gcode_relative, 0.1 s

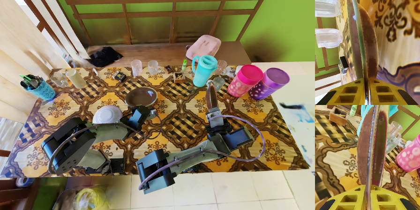R 196 -357 189, 91 -12 -39, 8 -88 46, 4. L 307 23 80, 84 -2 -54, -54 -9 -84, 4. Camera -63 -72 782, 48 -1 -87, -3 -100 0

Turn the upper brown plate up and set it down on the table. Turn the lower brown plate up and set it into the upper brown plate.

T1 G91 G1 X3.2 Y5.2 Z-1.6 A-2.5 B0.4 C1.7 S0.1
T2 G91 G1 X0.4 Y-4.3 Z-11.3 A1.2 B-0.6 C-0.4 S0.0
